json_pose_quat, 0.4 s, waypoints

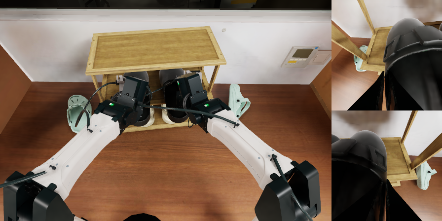R 463 -68 245, 81 0 -59, 2 -100 3, 8. L 430 171 244, 73 31 -61, 24 -95 -19, 9. Camera -11 9 786, 59 1 -80, 2 -100 0
{"right": {"position": [0.463, -0.068, 0.245], "rotation": [0.008, 0.892, 0.016, 0.452], "gripper": 0.008}, "left": {"position": [0.430, 0.171, 0.244], "rotation": [0.139, -0.893, -0.070, -0.422], "gripper": 0.009}}

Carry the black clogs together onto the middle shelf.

{"right": {"position": [0.465, -0.066, 0.243], "rotation": [0.006, 0.893, 0.025, 0.448], "gripper": 0.000}, "left": {"position": [0.433, 0.168, 0.241], "rotation": [0.130, -0.895, -0.065, -0.421], "gripper": 0.000}}
